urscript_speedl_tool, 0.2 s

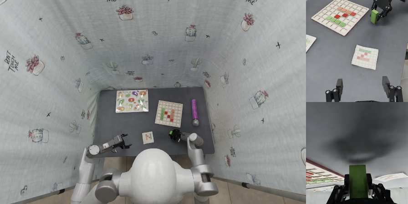R 137 1255 228, -56 77 30, -47 0 -88, 28. L -195 1126 157, 73 58 36, 45 0 -89, 71. Camera 1294, -1 93 37, 100 1 0

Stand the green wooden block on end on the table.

speedl(in_tool([-0.002, -0.001, 0.003, 0.00, 0.00, 0.00]), a=5) # right
rq_move(255) # right
speedl(in_tool([0.000, 0.000, 0.000, 0.00, 0.00, 0.00]), a=5) # left
rq_move(0) # left
